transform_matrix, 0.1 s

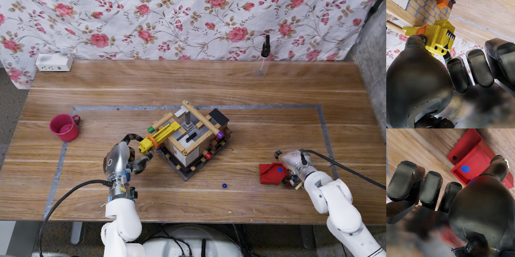R 497 -322 50, 0 6 -100, -100 2 0, 85, tips -9 -124 241, -11 -227 240, 9 -150 145, 31 -152 139, 49 -153 126. L 512 145 207, 63 -53 -57, 65 76 1, 34, tips -34 150 227, -34 196 225, -17 159 128, 3 163 122, 21 171 111. Camera 109 -12 1041, 49 1 -87, 2 -100 0
right matrix: -0.023 -1.000 0.001 0.497 -0.998 0.023 0.058 -0.322 -0.058 0.001 -0.998 0.050; gripper: 0.085; thumb: -0.009 -0.124 0.241; index: -0.011 -0.227 0.240; middle: 0.009 -0.150 0.145; ring: 0.031 -0.152 0.139; little: 0.049 -0.153 0.126
left matrix: -0.426 0.647 0.632 0.512 0.377 0.762 -0.526 0.145 -0.822 0.015 -0.569 0.207; gripper: 0.034; thumb: -0.034 0.150 0.227; index: -0.034 0.196 0.225; middle: -0.017 0.159 0.128; ring: 0.003 0.163 0.122; little: 0.021 0.171 0.111

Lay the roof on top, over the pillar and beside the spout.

right matrix: -0.023 -1.000 -0.003 0.495 -0.998 0.023 0.060 -0.319 -0.060 0.005 -0.998 0.038; gripper: 0.087; index: -0.010 -0.226 0.241
left matrix: -0.426 0.647 0.632 0.512 0.377 0.762 -0.527 0.145 -0.823 0.014 -0.569 0.207; gripper: 0.000; thumb: -0.034 0.149 0.227
